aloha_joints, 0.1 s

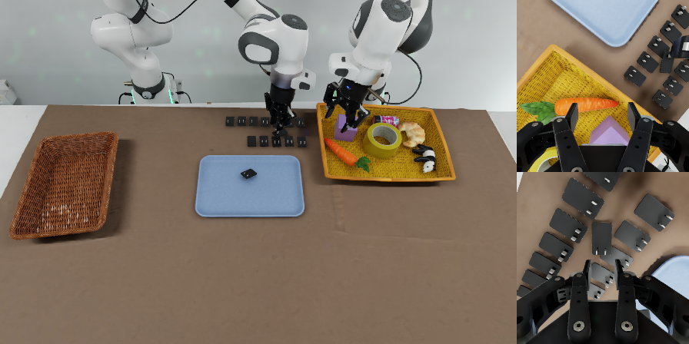R joints 10 9 53 -126 -18 130 -47, 259 47 59, 7 -7 -100, 84 54 2, 32. L joints -15 -33 -18 -150 -22 124 40, 342 211 154, 2 -17 -98, -80 -59 8, 63. Camera 1033 -45 868, -58 3 -81, 2 100 2
[-0.259, -0.570, -0.315, -2.624, -0.383, 2.166, 0.693, 0.72, 0.175, 0.159, 0.920, -2.201, -0.318, 2.271, -0.823, 0.37]

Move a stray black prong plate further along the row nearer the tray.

[-0.259, -0.570, -0.315, -2.624, -0.383, 2.166, 0.693, 0.71, 0.208, 0.197, 0.885, -2.211, -0.337, 2.313, -0.806, 0.37]
